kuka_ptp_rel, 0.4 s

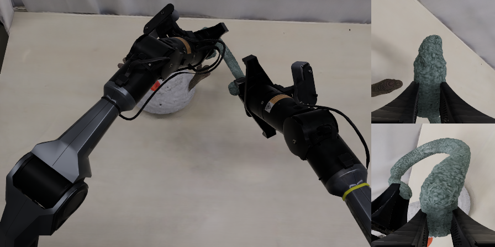R joints 25 95 -70 9 25 78, 420 -92 238, 61 36 -70, -60 -36 -71, 19. L joints -32 127 -117 -3 43 -61, 518 -8 213, 55 -37 -75, 33 -73 60, 19. Camera 85 -4 925, 34 3 -94, 8 -100 0

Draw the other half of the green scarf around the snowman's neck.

R: PTP_REL {A1 1.04, A2 8.34, A3 -10.95, A4 -1.65, A5 0.20, A6 6.76}
R: GRIP(0.0)
L: PTP_REL {A1 3.40, A2 -2.06, A3 2.31, A4 0.58, A5 -1.13, A6 -13.84}
L: GRIP(0.0)
